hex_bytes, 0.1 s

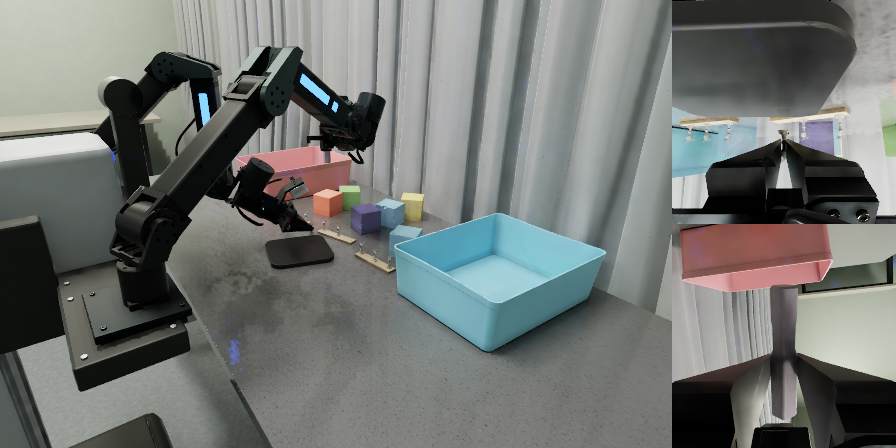R -24 234 1108, -44 24 86, -90 -10 -43, 20. L -71 422 981, 82 53 20, -24 1 97, 5. Camera 470, 0 39 92, 100 1 0

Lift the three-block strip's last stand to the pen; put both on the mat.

800800800800800800FFF81D805816800800800FFF
